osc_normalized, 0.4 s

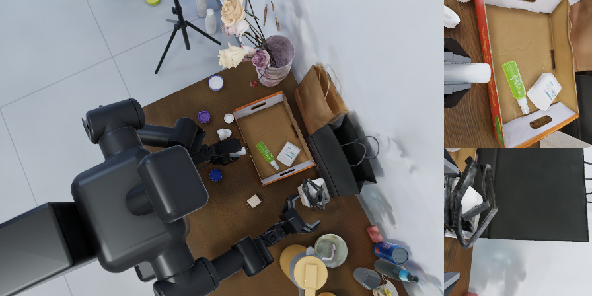R 456 -232 163, 95 14 -26, 14 -99 0, 107. L 292 76 93, 60 -13 -79, -22 -98 -1, 28. Camera 183 -98 1488, 5 15 -99, 90 -43 -2

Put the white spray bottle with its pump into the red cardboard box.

[0.000, 0.000, 0.000, 0.000, 0.000, 0.000, -0.99, 0.242, -0.007, 0.324, 0.005, 0.000, -0.001, 1.00]
